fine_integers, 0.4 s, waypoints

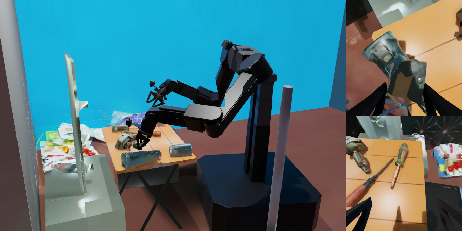R 484 -270 148, 74 22 -64, 28 -96 0, 99. L 565 224 100, 35 -8 -94, -23 -97 -1, 53. Camera 591 1778 817, -11 -93 -34, -99 12 0
48434,-26960,14806,-27125,-3867,-12693,9894,56466,22411,9967,30334,-3590,5565,5346

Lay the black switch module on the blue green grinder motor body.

48447,-26954,14824,-27121,-3865,-12703,9894,56533,23146,7917,30445,-3205,5449,1266
